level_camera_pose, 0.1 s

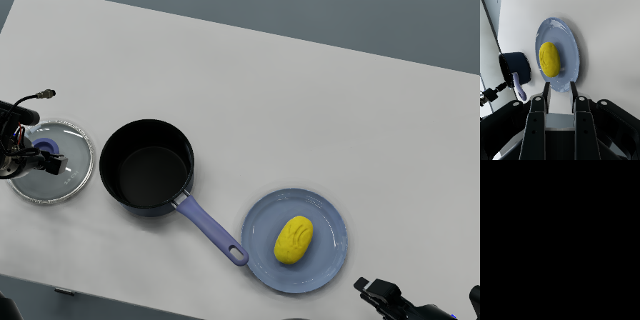R 206 1069 156, -55 63 55, 44 78 -44, 28. L -367 1141 417, 12 93 35, 95 0 -33, 60. Camera 1182, 0 94 34, 100 0 0
R551767289445563555544578456028 L408785354512593535595500467060

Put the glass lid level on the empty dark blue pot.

L409784354512593535595500467019
